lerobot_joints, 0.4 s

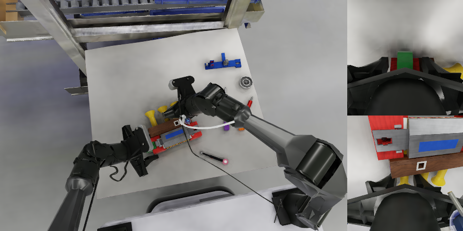R joints 36 119 -95 10 52 24, 369 21 27, 18 30 -94, -18 95 26, 35. L joints -7 92 -44 -52 48 107, 270 136 24, 11 -60 -79, 98 21 -2, 59. Camera 161 84 750, 27 -6 -96, -19 -98 1
{"right_j1.pos": 35.8, "right_j2.pos": 119.5, "right_j3.pos": -95.0, "right_j4.pos": 9.6, "right_j5.pos": 51.7, "right_j6.pos": 24.2, "right_grip.pos": 41, "left_j1.pos": -6.9, "left_j2.pos": 92.0, "left_j3.pos": -44.2, "left_j4.pos": -52.0, "left_j5.pos": 47.9, "left_j6.pos": 107.1, "left_grip.pos": 70}

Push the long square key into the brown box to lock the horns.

{"right_j1.pos": 35.5, "right_j2.pos": 120.0, "right_j3.pos": -95.8, "right_j4.pos": 10.0, "right_j5.pos": 52.5, "right_j6.pos": 23.9, "right_grip.pos": 43, "left_j1.pos": -7.0, "left_j2.pos": 92.3, "left_j3.pos": -44.2, "left_j4.pos": -51.7, "left_j5.pos": 47.5, "left_j6.pos": 107.0, "left_grip.pos": 68}
